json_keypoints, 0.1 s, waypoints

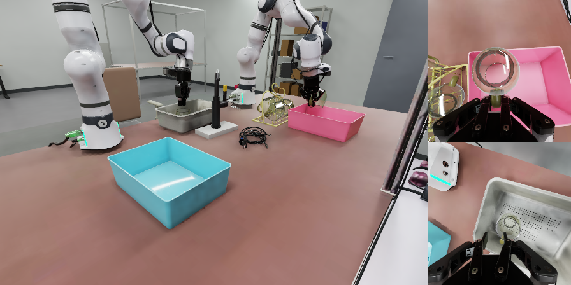R 65 -126 147, 10 -22 -97, -44 86 -24, 44. L 533 407 139, 6 32 -95, 100 -9 3, 17. Camera 990 -823 429, -64 65 -40, 71 70 1
{"right": {"points": [52.5, -99.8, 263.4, 78.8, -153.4, 154.6, 50.6, -98.6, 139.3]}, "left": {"points": [525.7, 368.8, 252.2, 551.6, 405.3, 139.3, 514.4, 408.6, 138.1]}}

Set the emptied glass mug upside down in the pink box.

{"right": {"points": [51.7, -99.4, 263.3, 78.9, -153.9, 155.1, 50.7, -98.8, 139.2]}, "left": {"points": [530.5, 365.6, 186.5, 546.5, 401.0, 72.5, 526.6, 403.2, 72.2]}}
